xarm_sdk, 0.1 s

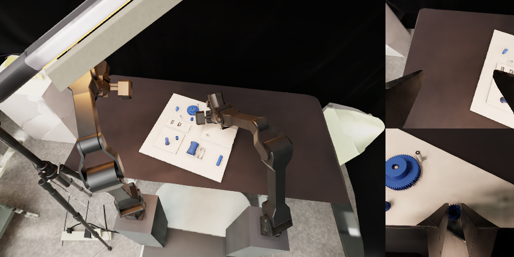R 468 -13 35, 62 16 -77, 25 -97 0, 12. L 335 376 282, 58 6 -81, 11 -99 0, 86. Camera -165 42 848, 56 3 -83, 11 -99 3
right.set_servo_cartesian([468.3, -12.8, 35.3, -179.9, -39.7, 14.5])
right.set_gripper_position(118)
left.set_servo_cartesian([335.3, 375.9, 282.4, 179.8, -35.4, 6.6])
left.set_gripper_position(850)

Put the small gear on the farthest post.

right.set_servo_cartesian([481.0, 1.7, 52.0, -179.9, -39.7, 15.4])
right.set_gripper_position(0)
left.set_servo_cartesian([335.2, 376.0, 282.2, 179.8, -35.3, 6.6])
